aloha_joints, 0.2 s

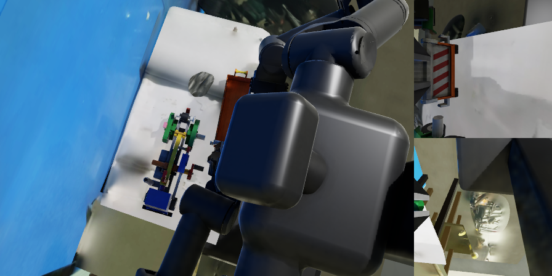R joints 40 -49 8 -128 95 -58 9, 49 -121 54, -10 69 -72, -10 71 70, 13. L joints -34 33 -91 -131 -135 -56 -21, 126 -90 68, 8 -64 -76, 99 12 0, 26. Camera 124 99 1150, 6 -18 -98, -95 -32 0
[-0.592, 0.573, -1.595, -2.284, -2.354, -0.977, -0.363, 0.24, 0.700, -0.856, 0.145, -2.229, 1.650, -1.013, 0.149, 0.12]

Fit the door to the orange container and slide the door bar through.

[-0.592, 0.573, -1.595, -2.284, -2.354, -0.977, -0.363, 0.00, 0.687, -0.853, 0.146, -2.225, 1.636, -1.019, 0.159, 0.00]
